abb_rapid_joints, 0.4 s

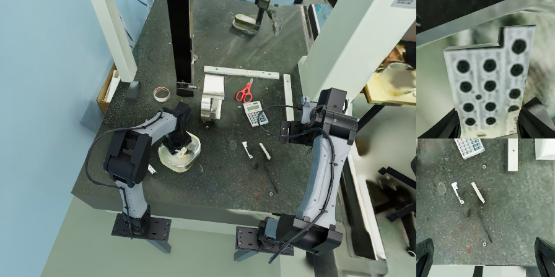R joints -13 77 97 -83 -7 -12, 278 -274 305, 46 2 -89, 1 -100 -2, 98. L joints -16 104 71 -53 0 -62, 324 139 53, 6 -1 -100, 72 -69 5, 54. Camera -147 -13 932, 52 3 -85, 10 -99 2
T_ROB_R: MoveAbsJ [-12.8,77.5,96.9,-83.2,-6.9,-11.9], vmax, fine, tool0;
T_ROB_R: g_MoveTo 98.2;
T_ROB_L: MoveAbsJ [-15.5,104.4,70.7,-53.1,-0.3,-62.0], vmax, fine, tool0;
T_ROB_L: g_MoveTo 53.5;

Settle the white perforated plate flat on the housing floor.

T_ROB_L: MoveAbsJ [-15.7,107.0,71.0,-53.5,-0.1,-61.1], vmax, fine, tool0;
T_ROB_L: g_MoveTo 39.0;
